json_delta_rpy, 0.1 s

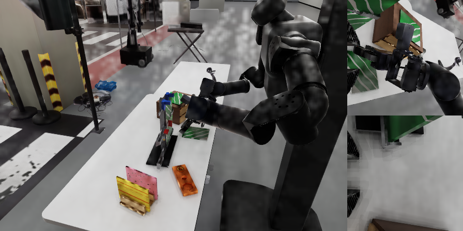R 427 -138 17, 55 -3 -83, -5 -100 0, 40. L 322 92 277, 13 -85 -51, -97 1 -26, 31. Camera 221 1039 797, 19 -85 -50, -98 -21 0

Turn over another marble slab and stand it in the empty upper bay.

{"right": {"position": {"x": -6.8, "y": 0.8, "z": -0.3}, "rotation": {"roll": 0.0, "pitch": -0.1, "yaw": 0.2}}, "left": {"grip": 0.32}}
